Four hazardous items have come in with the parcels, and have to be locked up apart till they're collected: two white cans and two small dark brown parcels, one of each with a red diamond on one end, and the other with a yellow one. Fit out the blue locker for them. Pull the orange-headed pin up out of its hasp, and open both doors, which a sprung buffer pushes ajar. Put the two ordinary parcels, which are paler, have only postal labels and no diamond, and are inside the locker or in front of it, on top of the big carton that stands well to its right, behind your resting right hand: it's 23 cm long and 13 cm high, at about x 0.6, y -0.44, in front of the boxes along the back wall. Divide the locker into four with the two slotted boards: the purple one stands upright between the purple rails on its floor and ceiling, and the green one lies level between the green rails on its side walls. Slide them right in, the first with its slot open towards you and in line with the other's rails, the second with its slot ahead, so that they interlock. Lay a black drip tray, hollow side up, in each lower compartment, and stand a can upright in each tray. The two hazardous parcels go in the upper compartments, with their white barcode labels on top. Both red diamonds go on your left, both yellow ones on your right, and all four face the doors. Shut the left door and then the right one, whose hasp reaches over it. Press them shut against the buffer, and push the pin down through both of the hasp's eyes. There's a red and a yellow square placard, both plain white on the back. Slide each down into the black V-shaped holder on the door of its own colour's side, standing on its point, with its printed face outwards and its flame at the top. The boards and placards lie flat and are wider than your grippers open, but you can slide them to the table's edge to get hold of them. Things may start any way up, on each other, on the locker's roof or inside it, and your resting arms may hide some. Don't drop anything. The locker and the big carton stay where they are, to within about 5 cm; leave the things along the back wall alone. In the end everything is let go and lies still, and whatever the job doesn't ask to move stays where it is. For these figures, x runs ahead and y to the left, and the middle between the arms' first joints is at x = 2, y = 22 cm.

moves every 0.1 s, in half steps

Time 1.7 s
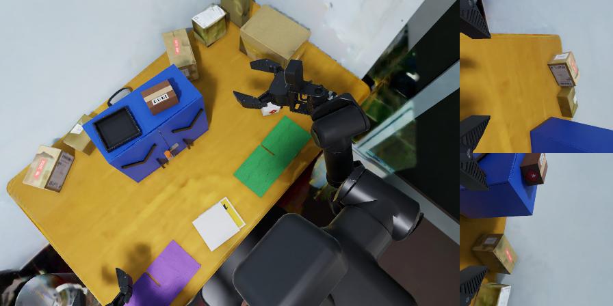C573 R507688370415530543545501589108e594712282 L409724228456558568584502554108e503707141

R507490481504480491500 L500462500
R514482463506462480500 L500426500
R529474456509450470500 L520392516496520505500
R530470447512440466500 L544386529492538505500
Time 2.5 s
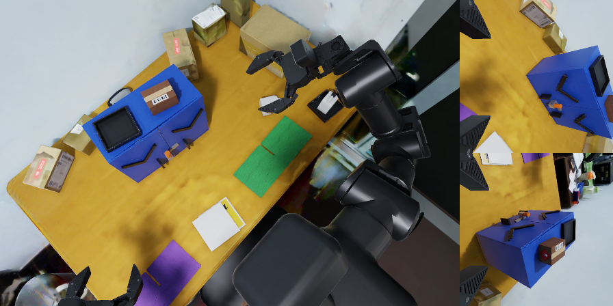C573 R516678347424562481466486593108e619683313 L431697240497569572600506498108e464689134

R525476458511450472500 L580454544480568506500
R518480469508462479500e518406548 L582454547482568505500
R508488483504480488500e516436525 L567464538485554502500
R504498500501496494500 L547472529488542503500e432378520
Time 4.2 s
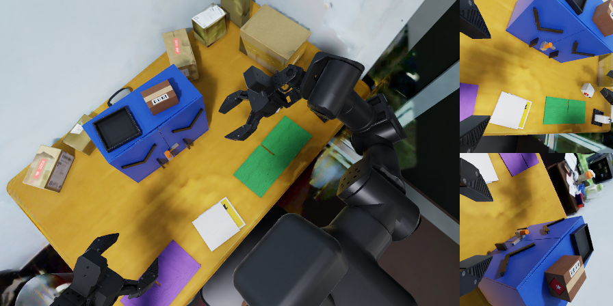C573 R496694329428566478479510597081e603686322 L449687249527579555586505450108e439659138

R434530459506510494489e456486531
R436536470516512495485
R431542466520514494489
R422550455522520500485
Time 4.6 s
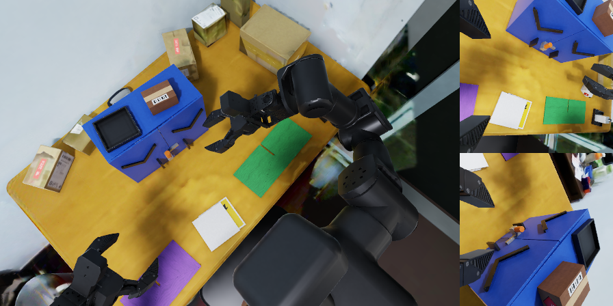C573 R483701325429570493490500600065e594687323 L449687249527579555586505450108e439659138

R415556457523526507489
R416562449518538517484
R422564441511542524489e492578410
R440566450500550531487e533564399
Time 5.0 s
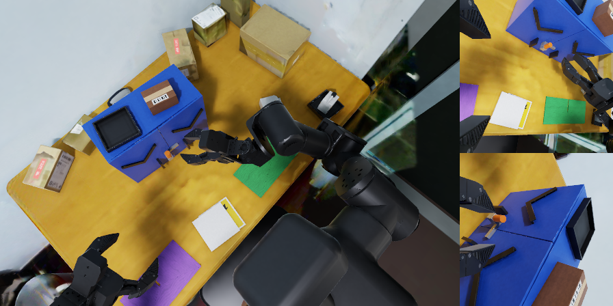C573 R467710321422557527524488596049e586702309 L449687249527579555586505450108e439659138

R452570455495554534491
R468562457491542530492
R479552459490532525495
R491528482494518513500
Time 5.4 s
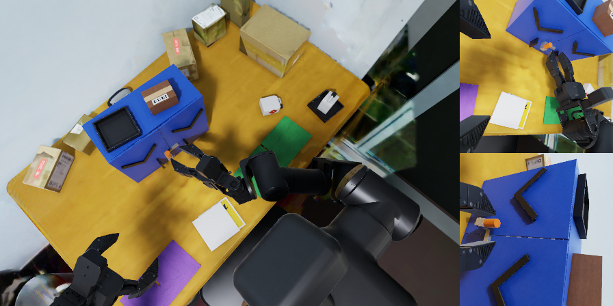C573 R461720316423542548553499585041e591710291 L449687249527579555586505450108e439659138

R497518481
hold
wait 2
R478508510500500500495
R459520521500500500495
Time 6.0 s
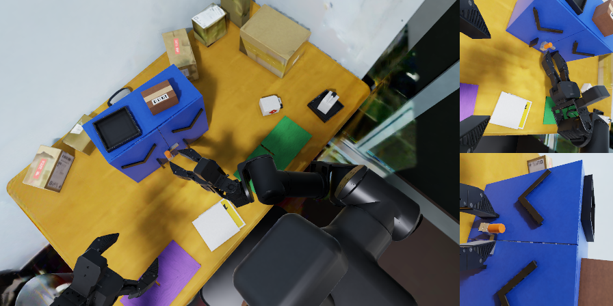C573 R458722316423543548553500585038e589711289 L449687249527579555586505450108e439659138

R452522528501500502491
R451522527501500502493
R470512517501500502465
R490502506500500500468
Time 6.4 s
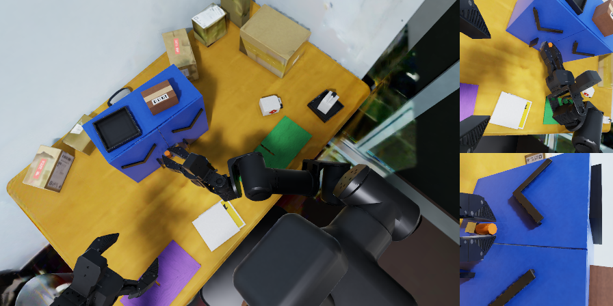C573 R451726320423542548553501585020e583712291 L449687249527579555586505450108e439659138

R498498501502500499478
R497498499500500500483
R499498498500500500483
R499498498500500500483
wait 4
R496490500
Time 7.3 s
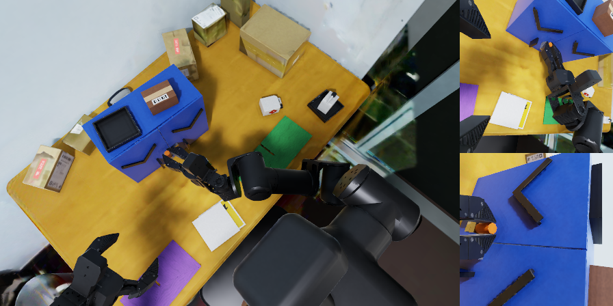C573 R451726321423543548553500585018e583712291 L449687249527579555586505450108e439659138

R497484502
R497472502
R497458502
R495448503
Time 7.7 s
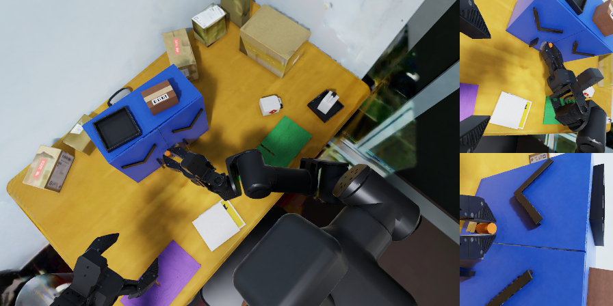C573 R451724320424545547553499585018e581711291 L449687249527579555586505450108e439659138

R493438504503502508490
R493462504
R496486500e499496513
R497492502e500496512
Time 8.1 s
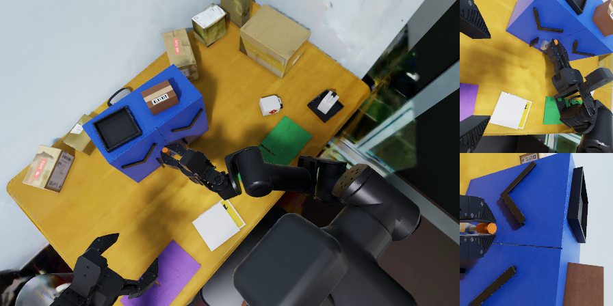C573 R451718321424543549554500584017e580711292 L449687249527579555586505450108e439659138

R496492500
R496494500
R496494500
R496494500
R496494500
R497494502
R497494502
R496494500
R497494499
R497494499
R502494496
R508494490
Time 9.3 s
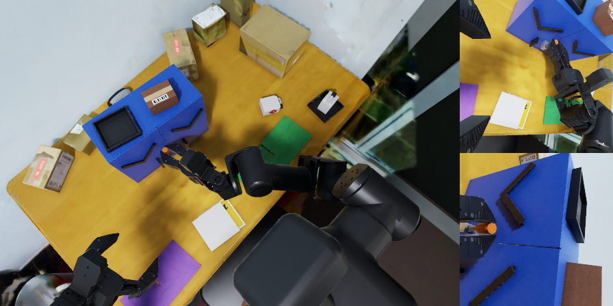C573 R451717320424542549554500584017e580711293 L449687249527579555586505450108e439659138

R517500482
R527508478
R519510485
R507508493
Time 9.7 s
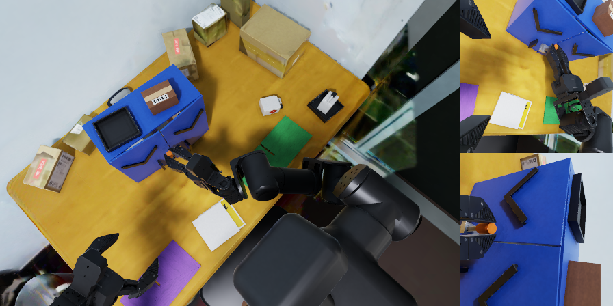C573 R454718318423542549554500584018e584711291 L449687249527579555586505450108e439659138

R501506497
R501504497
R501504497
R501504497
R501504497
R501504497
R501504497
R501504497
R501504497
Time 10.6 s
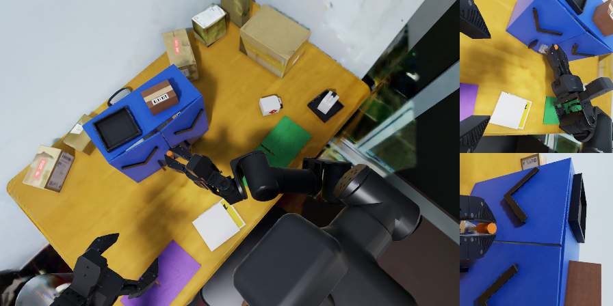C573 R454718318423542549554500584017e584711291 L449687249527579555586505450108e439660139

hold
hold
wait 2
R499500498500498500519 L503512527512484492493
R499500498500498500519 L506522551524470485493
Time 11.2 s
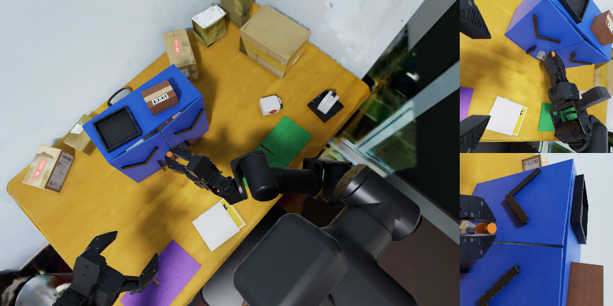C573 R454719317423542548553500585023e585711291 L448689253524575562590506458106e441667141

R525492487500500500516 L519538578531460473483
R554482480501502502507 L516548599533450470485
R572502490502506506500 L517558608520454468478e566642593
R578526507501508509500 L513562610508462469484e556602607
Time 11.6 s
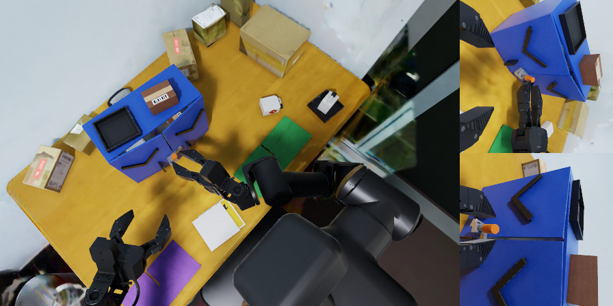C573 R464718314422539549554502584035e595710290 L449699273512559580599492491086e452697157

R577566527505512511500 L492568610497466476478
R572586546511516514500 L498574608487474480484
R556594547514518508500 L497582599484474494473
R536576546515518505500e514504463 L494594587481472507479
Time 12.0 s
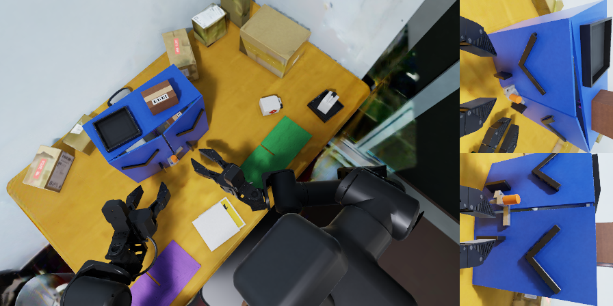C573 R475731321424528559562501579035e610706286 L445716293497565576598486516060e460708178

R516538528508510505500 L524586560495462518471e576542523
R509514513 L538570537507452526480e602546466
R502496511 L557556511511460517484
R501494509 L560532505512470511491
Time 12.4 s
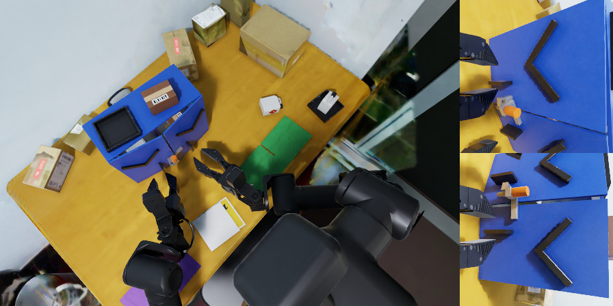C573 R476735323425526561563501577035e610707283 L448727300463559572589500546036e476715177

R501494509 L533514500506482506495
R501494509 L527510502
R501494509 L504498502e493498497
R501494509 Le492498495
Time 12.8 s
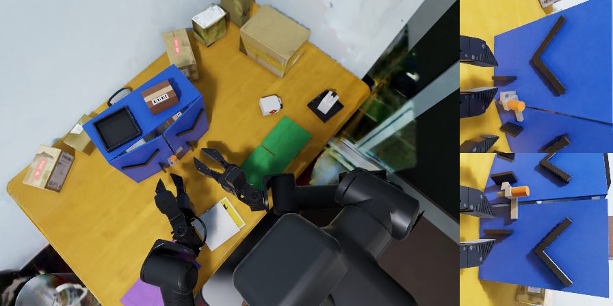C573 R476735323425526561564501577035e610707283 L452729300459558570586500550033e480716175

R503494508
R502496506
R501498502
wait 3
R483504518502502499494
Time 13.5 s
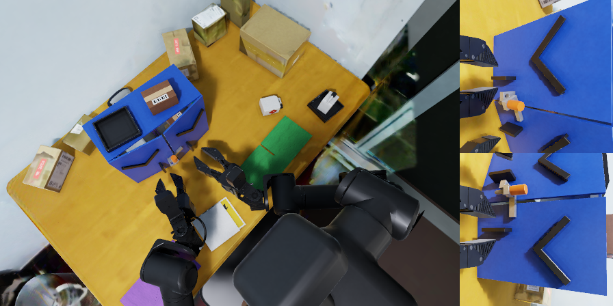C573 R476735324426526562564500577034e609707283 L452729300459558571586500550033e480716175

R466510531502502499494
R456512540500500500492
R456512540500500500495 Le488496493
R474506526500502500477 L491512515e479494501
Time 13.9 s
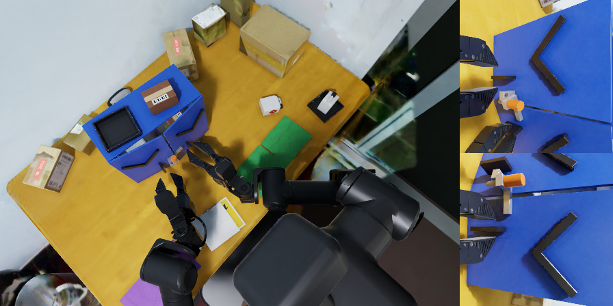C573 R469738331426526562565500576024e602710284 L452729301459558571586500550033e479716175

R490500511500502500478 L482526531
R500500500500500500485 L477534538500502500500
L480534539
R516500492500482500500 L479532537500500500494
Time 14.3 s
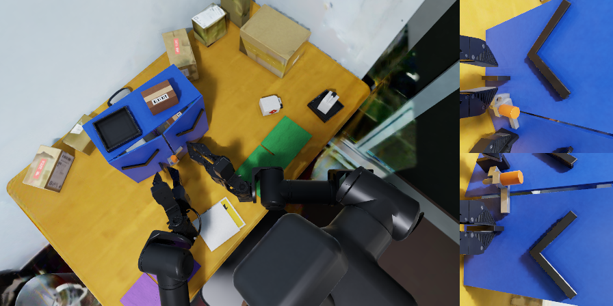C573 R468737331425526561563500577008e603708286 L447735308459557571587500550032e475715179

R531500485500464500500 L481530538500500500494
R549500480499446498500 L491518523500500500475
R561500480499436498500 L500508507499500498478
R568500488502434499500e583404571 L504500502500500500484
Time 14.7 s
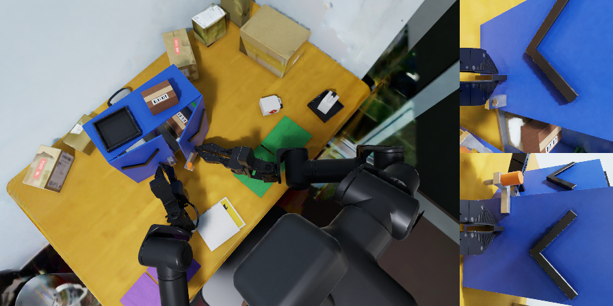C573 R478737328407526528529501596008e618695300 L446738312459557571587500550009e474715182

R571502495502434499500e555414560 Le486496497
R569502504502436499500 Le483494496
R566502510502436499500
R552502514502448499500 L504500483500520500500
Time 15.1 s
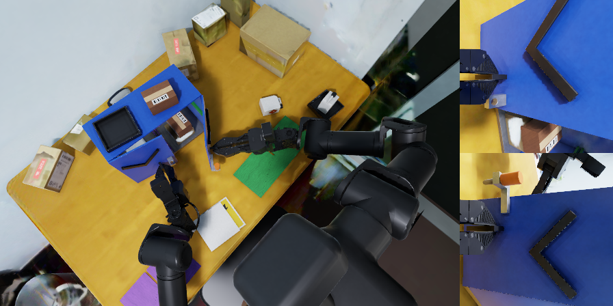C573 R491737328405526484484500599008e624682310 L446738311461557572588500548008e470713179

R539502513502460499500 L507500467502538499500
R519502507500480500500 L507498448500552500500
R504502502 L505498437498560501500
R499502498500500500522 L496498434498564501500
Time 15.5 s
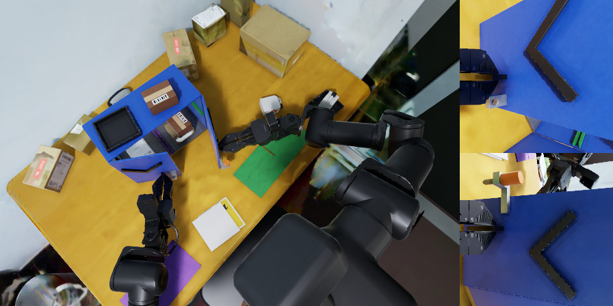C573 R494737330408526472471500596010e622681313 L448738301492557582599499510009e454702164

R501502497500500500522 L490500435501564502500
R501500497500500500518 L483500440501562502500
R501500497500500500507 L478500443500562500500
L477500456500550500500
